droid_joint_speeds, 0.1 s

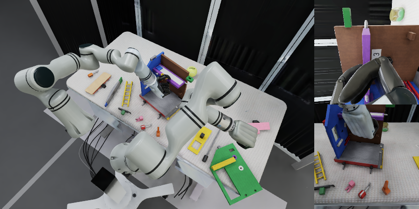R joints 90 -59 -6 -111 72 85 -10, 363 -419 197, 55 10 -83, 24 -97 4, 39, tips -18 93 115, -33 126 135, -29 87 77, -41 86 60, -60 81 54. L joints -71 -104 -74 -93 -52 84 -44, 455 -14 191, 100 -4 -9, -9 2 -100, 11, tips 14 97 105, 40 108 134, 36 84 80, 48 85 63, 64 81 53. Camera -136 -338 976, 46 31 -83, 57 -82 0

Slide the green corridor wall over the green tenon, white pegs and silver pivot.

[-0.15, -0.44, 0.13, 0.67, 0.53, 0.17, 0.17, 0.63, 0.000, 0.000, 0.000, 0.000, 0.000, 0.000, 0.000, 0.000, 0.000, 0.000, 0.000, 0.000, 0.000, 0.000, 0.000, 0.00, 0.00, 0.00, 0.00, 0.00, 0.00, 0.00, 1.00, 0.000, 0.000, 0.000, 0.000, 0.000, 0.000, 0.000, 0.000, 0.000, 0.000, 0.000, 0.000, 0.000, 0.000, 0.000]
